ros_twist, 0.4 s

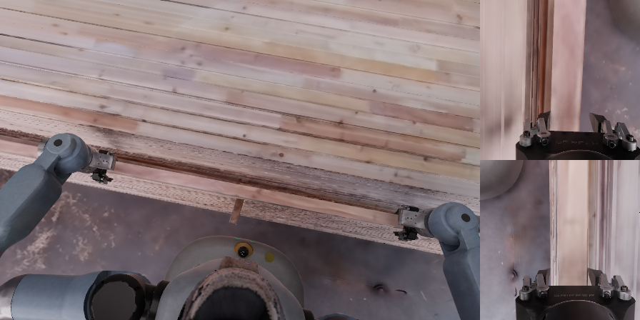R 309 -460 542, 8 0 -100, 100 0 8, 59. L 304 461 543, 9 0 -100, -100 -1 -9, 58. Camera 140 8 1628, 25 5 -97, 19 -98 0

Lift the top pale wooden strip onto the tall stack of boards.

right_twist: {linear: {x: 0.000, y: 0.001, z: -0.001}, angular: {x: -0.01, y: 0.00, z: 0.00}}
right_gripper: {position: 0.003}
left_twist: {linear: {x: 0.002, y: 0.000, z: 0.001}, angular: {x: 0.00, y: 0.02, z: 0.01}}
left_gripper: {position: 0.002}
